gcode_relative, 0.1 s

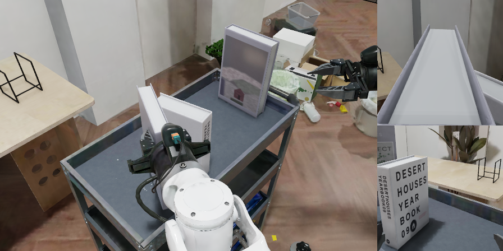R 466 -150 241, 74 66 -17, 66 -75 -1, 76. L 584 270 256, 89 -42 -18, -42 -91 1, 31. Camera 219 536 678, 53 -52 -67, -69 -72 0

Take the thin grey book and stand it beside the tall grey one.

T1 G91 G1 X-4.0 Y6.7 Z3.5 A0.0 B0.0 C4.8 S77.6
T2 G91 G1 X-22.0 Y-5.4 Z4.9 A-0.1 B0.2 C-5.2 S0.0
